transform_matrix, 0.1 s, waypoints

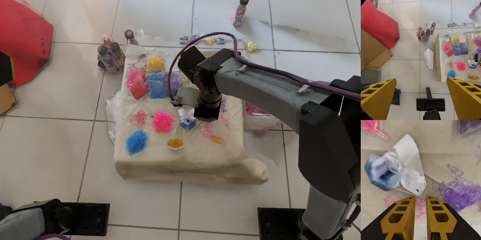R 311 -65 12, -1 -1 -100, 98 -20 -1, 15. L 274 356 312, 50 2 -87, 0 -100 -2, 93. Camera 89 1 610, 31 2 -95, 2 -100 -1
right matrix: 0.202 0.979 -0.013 0.311 0.979 -0.202 -0.014 -0.065 -0.016 -0.010 -1.000 0.012; gripper: 0.015
left matrix: 0.869 -0.001 0.495 0.274 -0.010 -1.000 0.016 0.356 0.495 -0.019 -0.869 0.312; gripper: 0.093

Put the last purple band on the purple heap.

right matrix: 0.202 0.979 -0.017 0.310 0.979 -0.202 -0.020 -0.067 -0.023 -0.012 -1.000 0.005; gripper: 0.016
left matrix: 0.868 -0.001 0.496 0.274 -0.010 -1.000 0.016 0.356 0.496 -0.019 -0.868 0.313
